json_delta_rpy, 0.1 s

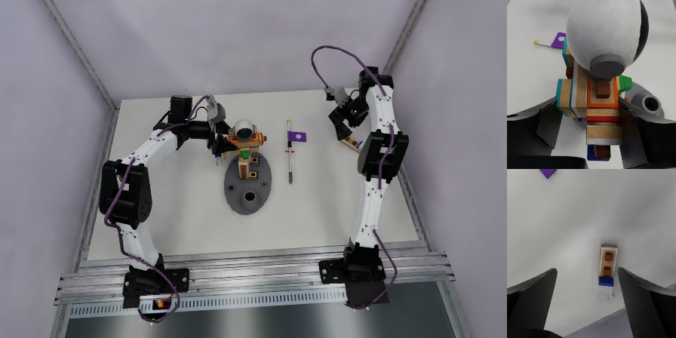R 482 -363 95, 20 32 -93, 74 -67 -7, 85. L 406 46 177, 8 -96 -28, -99 -10 4, 63. Camera -179 4 974, 50 -2 -86, -6 -100 -1

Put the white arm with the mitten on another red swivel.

{"right": {"position": {"x": -0.6, "y": -1.1, "z": 0.3}, "rotation": {"roll": 0.2, "pitch": 0.0, "yaw": -0.5}, "grip": 0.89}, "left": {"grip": 0.24}}
